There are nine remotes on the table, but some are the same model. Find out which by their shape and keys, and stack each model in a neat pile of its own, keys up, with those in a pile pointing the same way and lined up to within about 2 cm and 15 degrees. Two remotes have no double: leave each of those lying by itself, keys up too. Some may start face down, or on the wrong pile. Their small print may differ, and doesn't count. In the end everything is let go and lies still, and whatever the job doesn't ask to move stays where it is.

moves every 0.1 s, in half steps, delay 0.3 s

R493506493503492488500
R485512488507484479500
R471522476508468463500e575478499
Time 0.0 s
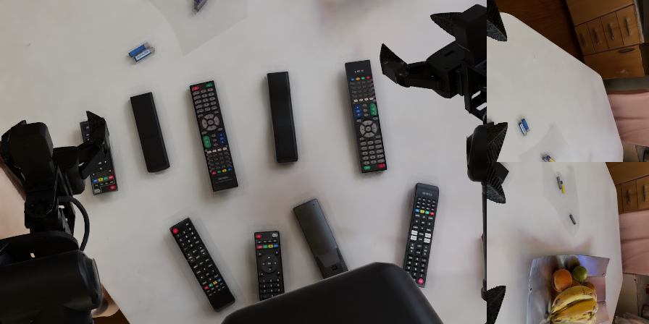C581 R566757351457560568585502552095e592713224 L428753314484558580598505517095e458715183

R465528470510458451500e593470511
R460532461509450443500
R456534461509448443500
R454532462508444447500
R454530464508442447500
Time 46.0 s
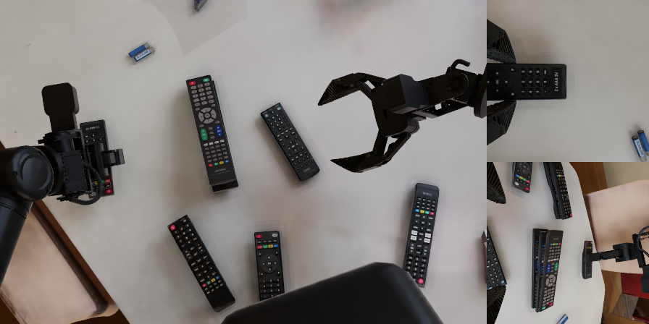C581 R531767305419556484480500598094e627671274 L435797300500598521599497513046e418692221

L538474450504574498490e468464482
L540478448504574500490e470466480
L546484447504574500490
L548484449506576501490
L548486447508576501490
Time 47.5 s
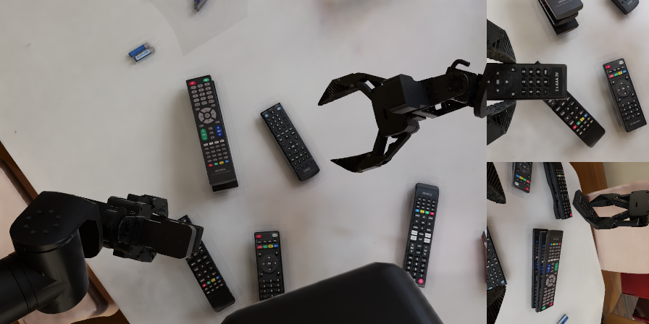C581 R531767305419556484480500598094e627671274 L468783265525597500470508405046e402671217

L571498458502576504490
L573502462499574506490
L575506462497574506490e565526578
L572514470495568507490e578530578
L567522476493558509490
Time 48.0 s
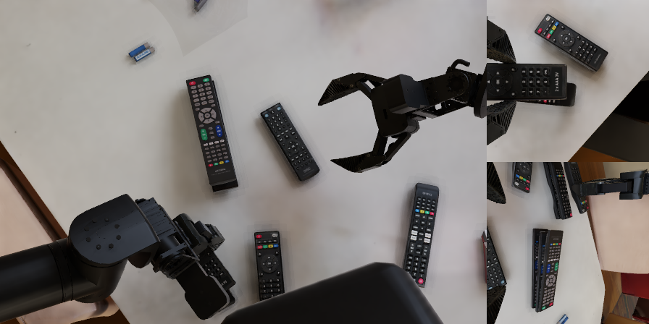C581 R531767305419556484480500598094e627671274 L488783253516598487413508450046e411674232

L546532485493536507490
L525538491495518505490
L509526493498508504490
L505508493
hold
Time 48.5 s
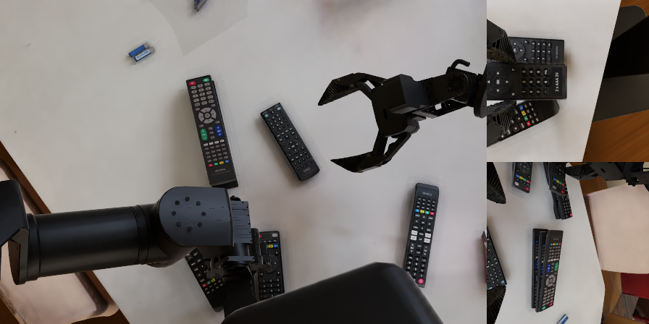C581 R531767305419556484480500598094e627671274 L501788249502598479401500490046e427679247

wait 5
L526506501
L554512504
L566522506
L560532505
L536534502
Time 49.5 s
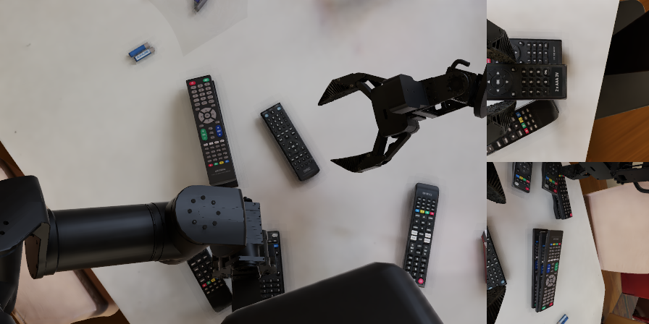C581 R531767305419556484480500598094e627671274 L506791248502598478400500492046e432682249

L518532500e522528486
L502520500500498502523e506524483
L504508496498498500523
L502500500500498500521
L500500502500498500510
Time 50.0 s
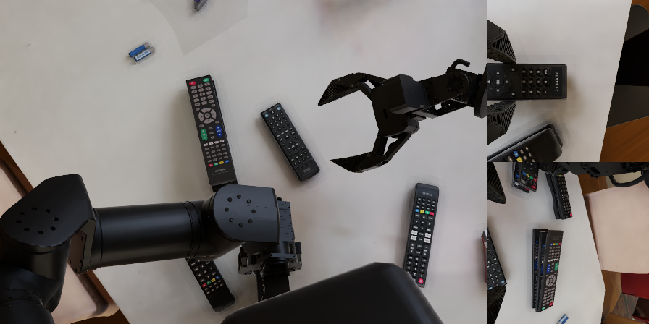C581 R531767305419556484480500598094e627671274 L514797249501598479400500492047e441687250

hold
hold
hold
hold
L498476504
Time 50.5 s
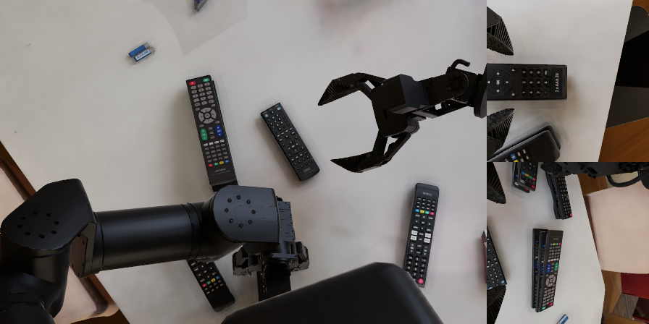C581 R531767305419556484480500598094e627671274 L514798249502598478400500491068e441688248

L493452509500496500500
L466432534506474503510
L438424549507456505510
L417432557507444507524
L412444560509440505519
L420458551507446505514e430482443
L429466542506452503506
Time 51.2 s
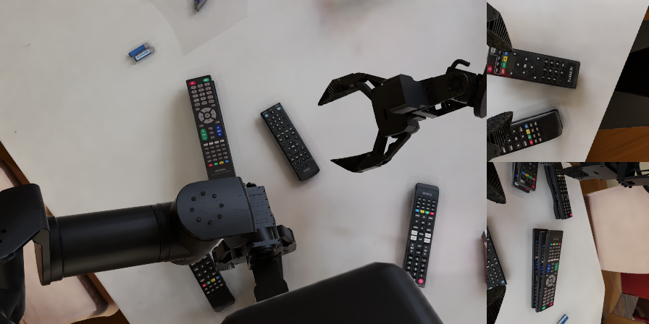C581 R531767305419556484480500598094e627671274 L503783257504598482407497464080e428683244

L452476529502466500500
L467484520502476500500
L487492511502488500500
L496496502
hold
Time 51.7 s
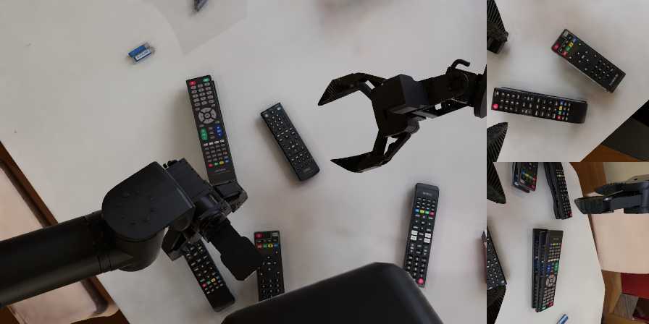C581 R531767305419556484480500598094e627671274 L487776266506599488425497434095e415679234

hold
hold
hold
hold
hold
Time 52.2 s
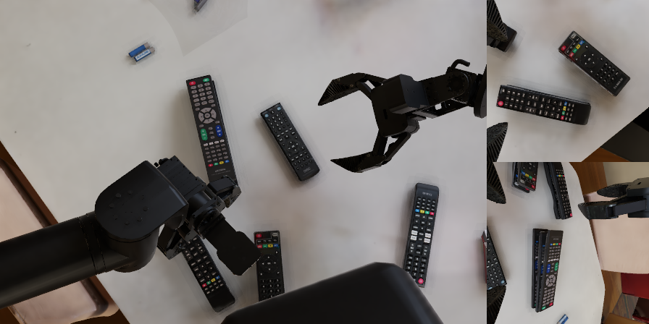C581 R531767305419556484480500598094e627671274 L486775267507599488428497431095e414679233

hold
hold
hold
hold
hold
